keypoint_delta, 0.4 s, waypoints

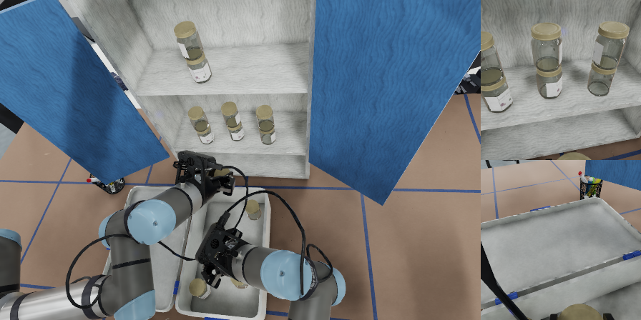R -211 722 186, -66 68 32, 44 0 90, 47. L -171 675 388, 27 68 68, 93 0 -37, 48. Camera 923, -15 84 53, 98 18 0

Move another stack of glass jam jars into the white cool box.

R500500500517500536482500463 L487548492474502507550502481
